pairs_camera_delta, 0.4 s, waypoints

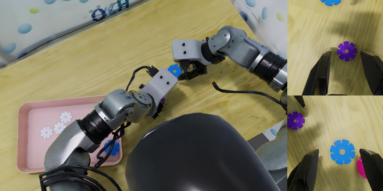R 95 -74 722, -57 28 77, -8 -95 29, 51. L 37 8 714, 34 -9 94, 72 67 -20, 41. Camera 713, 0 -28 -96

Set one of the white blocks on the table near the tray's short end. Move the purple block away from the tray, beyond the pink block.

R: position x=-7 y=+14 z=-2 rotation rx=-0.1 ry=+0.9 rz=+3.4 grip=-1 | L: position x=-41 y=+1 z=-22 rotation rx=+1.2 ry=+0.2 rz=-2.2
